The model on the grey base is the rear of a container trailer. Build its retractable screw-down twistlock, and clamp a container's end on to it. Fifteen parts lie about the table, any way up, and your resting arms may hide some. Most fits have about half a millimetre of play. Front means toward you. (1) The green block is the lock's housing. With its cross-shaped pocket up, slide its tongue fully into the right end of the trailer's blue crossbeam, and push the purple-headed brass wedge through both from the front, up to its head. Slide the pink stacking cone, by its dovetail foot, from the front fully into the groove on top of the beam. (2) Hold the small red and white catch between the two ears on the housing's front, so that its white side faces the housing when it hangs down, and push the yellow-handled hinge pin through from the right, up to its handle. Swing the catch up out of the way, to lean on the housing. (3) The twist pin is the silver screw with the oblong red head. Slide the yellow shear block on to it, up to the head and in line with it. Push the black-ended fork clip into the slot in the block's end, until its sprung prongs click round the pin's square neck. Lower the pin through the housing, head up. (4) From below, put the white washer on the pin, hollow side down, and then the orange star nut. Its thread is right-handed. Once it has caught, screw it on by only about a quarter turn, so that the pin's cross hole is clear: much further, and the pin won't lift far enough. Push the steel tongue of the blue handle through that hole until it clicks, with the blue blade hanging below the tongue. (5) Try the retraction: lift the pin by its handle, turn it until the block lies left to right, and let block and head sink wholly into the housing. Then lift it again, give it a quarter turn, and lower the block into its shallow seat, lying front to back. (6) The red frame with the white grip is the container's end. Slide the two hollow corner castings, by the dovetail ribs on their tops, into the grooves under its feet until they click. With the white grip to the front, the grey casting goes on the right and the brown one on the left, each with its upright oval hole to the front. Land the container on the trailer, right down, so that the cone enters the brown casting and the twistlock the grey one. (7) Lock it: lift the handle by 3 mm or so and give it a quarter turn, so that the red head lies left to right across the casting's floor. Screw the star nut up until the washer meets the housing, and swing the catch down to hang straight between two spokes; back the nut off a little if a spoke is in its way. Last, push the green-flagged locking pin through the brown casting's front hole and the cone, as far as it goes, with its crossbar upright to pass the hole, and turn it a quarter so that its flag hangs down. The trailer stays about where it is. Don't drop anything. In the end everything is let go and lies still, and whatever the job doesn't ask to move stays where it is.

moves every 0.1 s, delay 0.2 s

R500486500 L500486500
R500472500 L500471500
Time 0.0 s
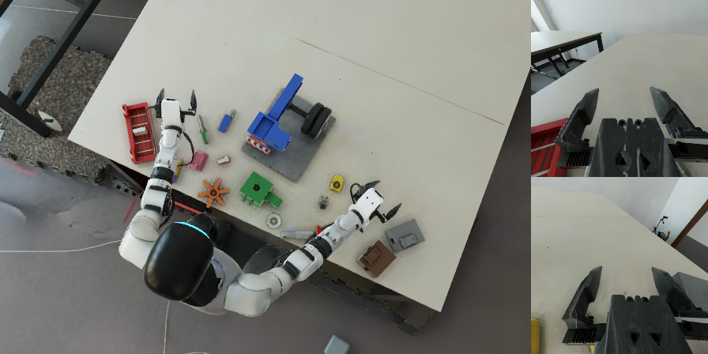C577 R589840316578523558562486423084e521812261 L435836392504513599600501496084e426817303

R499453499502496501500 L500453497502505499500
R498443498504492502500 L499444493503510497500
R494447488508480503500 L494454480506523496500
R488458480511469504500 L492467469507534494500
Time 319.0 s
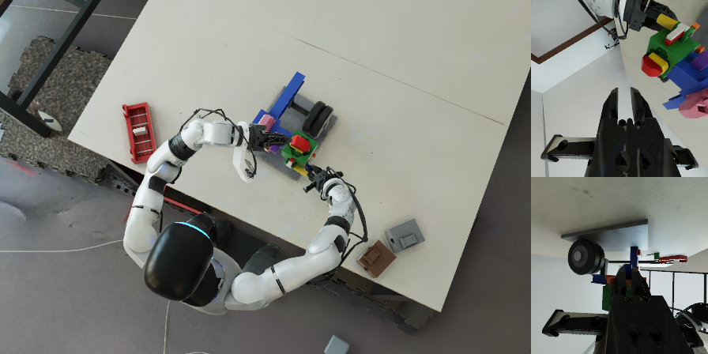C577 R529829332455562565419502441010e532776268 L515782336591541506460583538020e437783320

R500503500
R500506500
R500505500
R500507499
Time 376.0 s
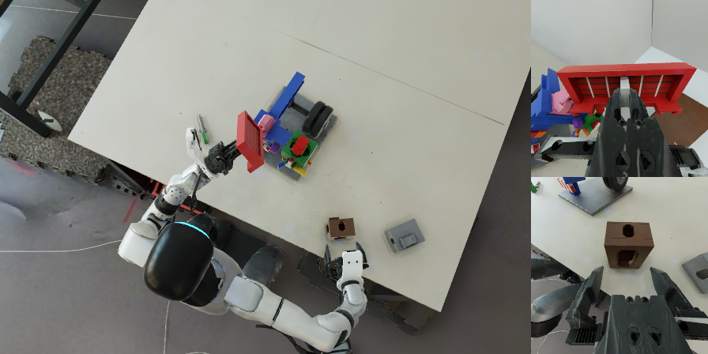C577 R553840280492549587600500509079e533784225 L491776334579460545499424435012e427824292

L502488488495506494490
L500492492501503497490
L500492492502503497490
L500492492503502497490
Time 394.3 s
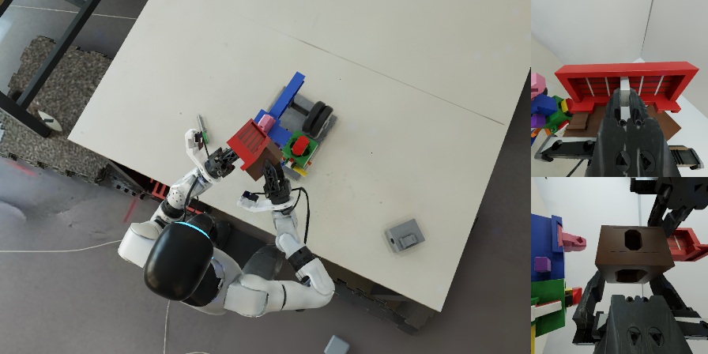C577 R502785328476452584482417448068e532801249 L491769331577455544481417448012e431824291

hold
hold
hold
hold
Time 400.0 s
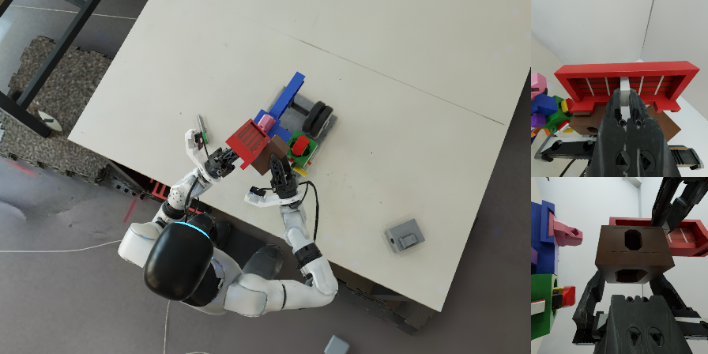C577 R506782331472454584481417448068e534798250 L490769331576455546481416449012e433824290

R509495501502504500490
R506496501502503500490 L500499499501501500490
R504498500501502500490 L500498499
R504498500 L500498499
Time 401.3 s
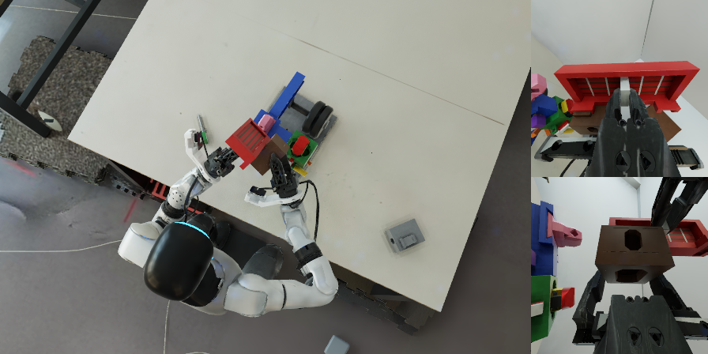C577 R506782331471454584481417448068e534798250 L490769331577455545481417448012e432824290

R503499501500501500514
R502499501500500500512
R500500501500500500510
R491505500498496500500 L499497500
R495508493498497500500 L499497500
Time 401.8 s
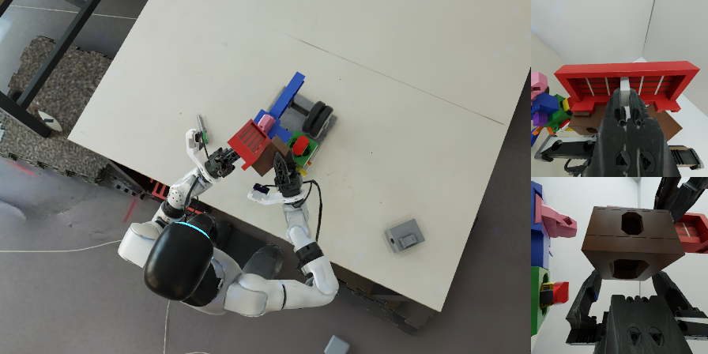C577 R508780331475452584479418447079e534797250 L491770331578456545483416448012e432824290

R497512487498497500500 L499498500
R498514483498497500500
R499513483499497500500
R499513482499497501500
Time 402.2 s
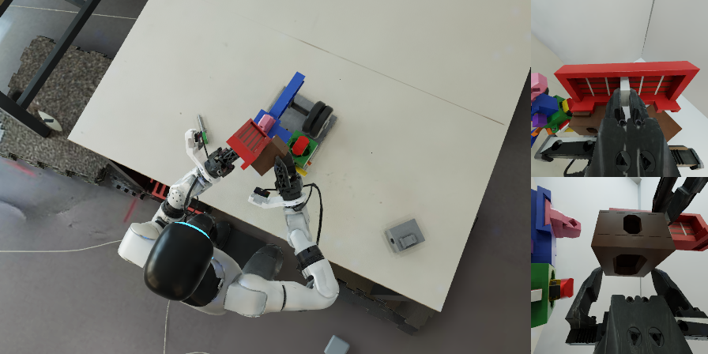C577 R509782329474453584479418447079e534797248 L491769331577455545482416448012e432824290

R499513482499497501500
R496509488499497501500
R495505494498497500500
R494504498498497500500
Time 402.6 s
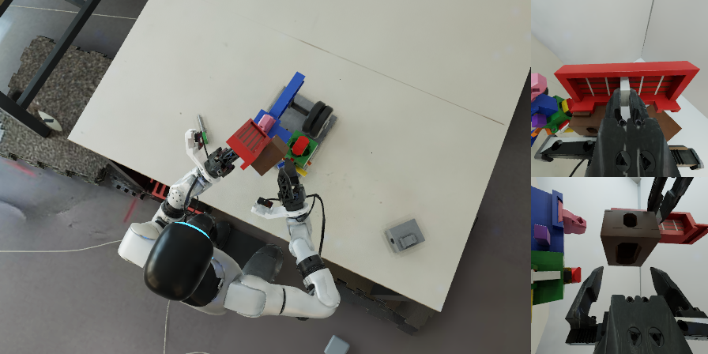C577 R511786323475452584479418447079e535796243 L491769331577455545482416448012e432824290

R495505499498497500500
R494506499498497501500
R494506499498497501500
R496505499
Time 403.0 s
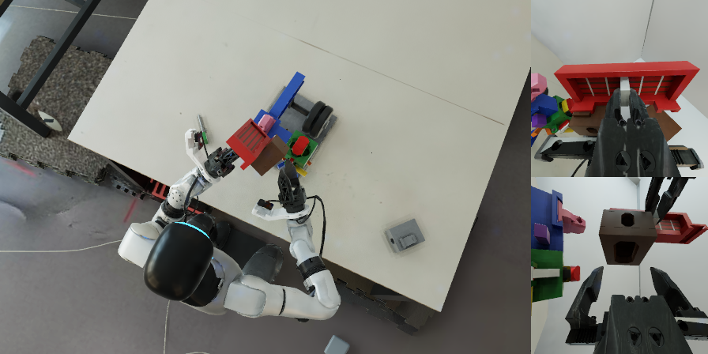C577 R511785322474452584479418447079e535796242 L491769331577455545482416448012e432824290

R496504499
R498503499
hold
hold
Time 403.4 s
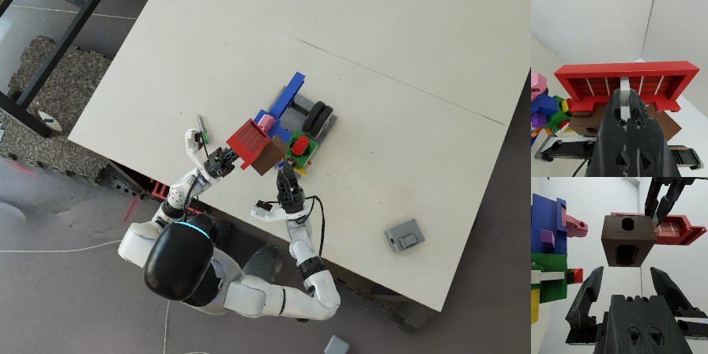C577 R510787322473453584481417447079e535796242 L491769331577455545482417448012e432824290

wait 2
R512503499499504506500
R524506497498507511500
R543512494498513520500
R554515492498516526500
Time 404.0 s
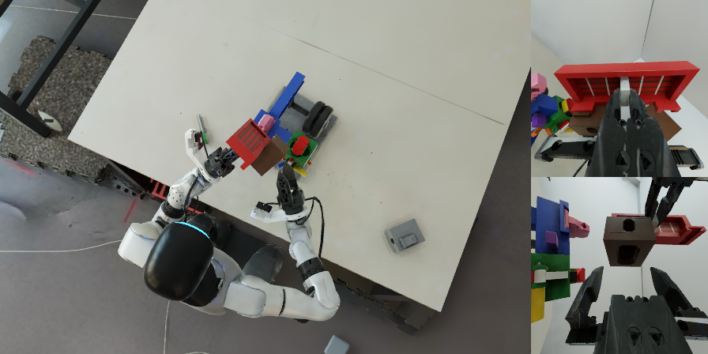C577 R511788322475453585483416448079e534797241 L491769331577455545482416448012e432824290

R560521489497518531500
R560523487497519534500
R559527484498519536500
R558529483499519537500
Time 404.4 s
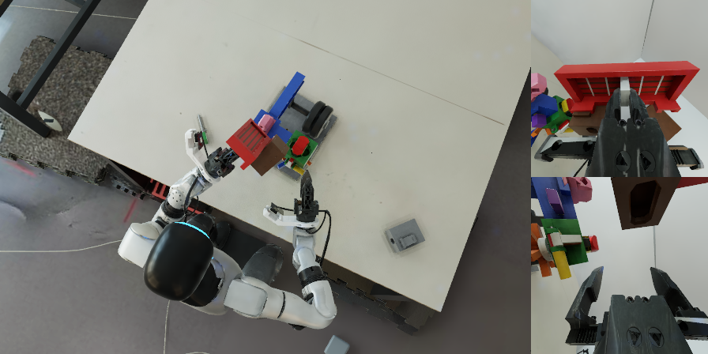C577 R531797317512455589504411455079e532800235 L491769331577455545482416448012e432824290

R557531480500518537500
R556531478502518537500
R554532475504519538500
R553533473506519538500
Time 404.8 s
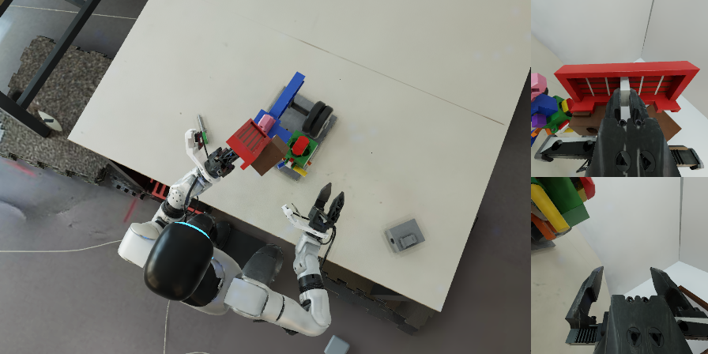C577 R551808310548470582532418452079e529803231 L491769331577455545482416448012e432824290

R550534470508519537500
R549533468510519536500
R546532466513519535500
R545532465515520534500
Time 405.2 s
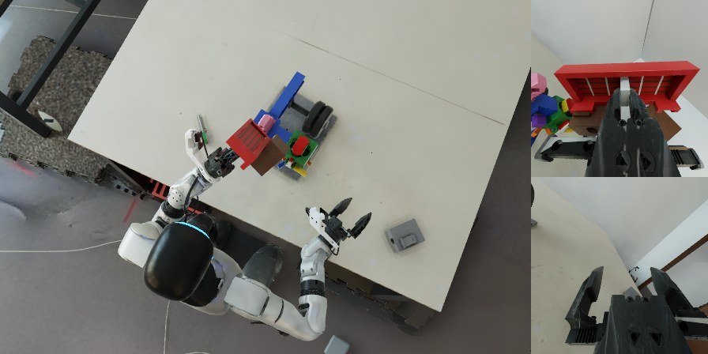C577 R568821300575493566551442436079e526806228 L491769331577455545482416448012e432824290

R541531463518520533500
R539530462519520531500
R532525466519518527500
R527520470518516522500
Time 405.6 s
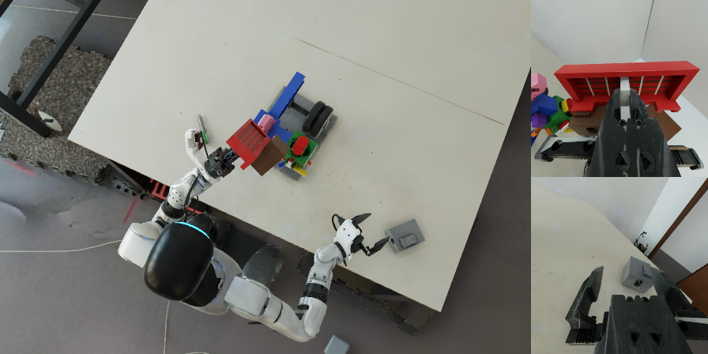C577 R580831290586512549551472418079e524809228 L491769331577455545482416448012e432824290

R516511482512510513500e495506501
R508504491506505506500
R503499498
R502497500
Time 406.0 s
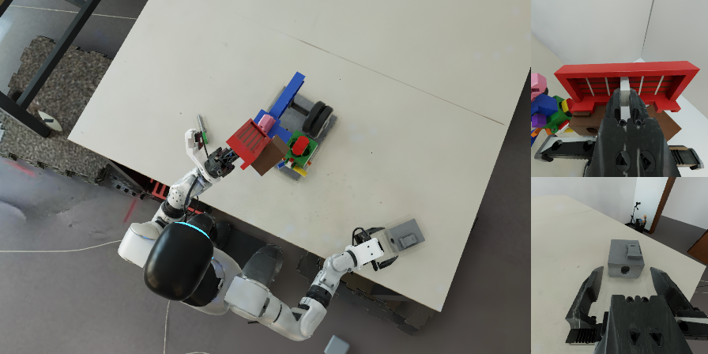C577 R588839280589526537538500408079e522811228 L491769331577455545482416448012e432824290

R501498501
R500498501
hold
R505500504
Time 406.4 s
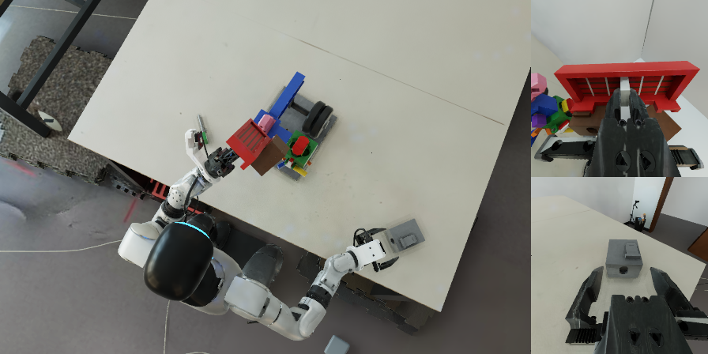C577 R588838280589526537538500407079e522811228 L491769331577455545482416448012e432824290

R510502506
R514504505
R513507505
R513508505
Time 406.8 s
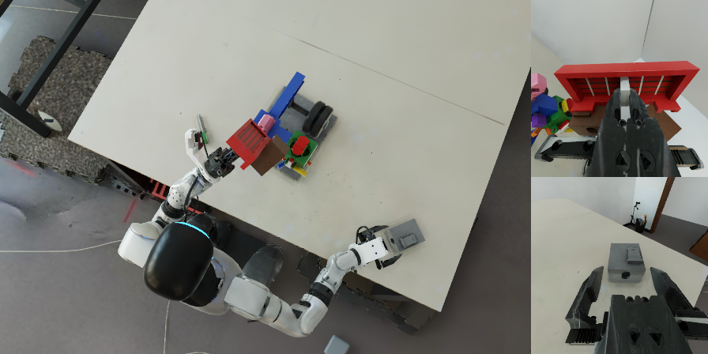C577 R591837282589525537538501408079e523811231 L491769331577455545482416448012e432824290

R513508505
R514508504
R514507504
R511507503
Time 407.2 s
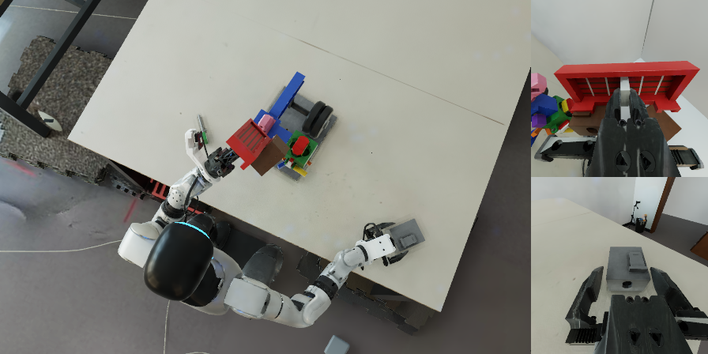C577 R596839284589526537538502408079e525812236 L491769331577455545482416448012e432824290

R507506502
R503504501
R500502502
R499501503
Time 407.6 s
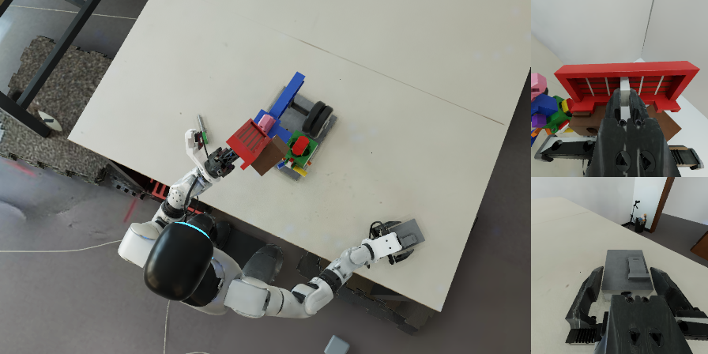C577 R600841285589526536537501407079e526811242 L491769331577455545482416448012e432824290

R498500503
R498501503
R498500504
R499501502
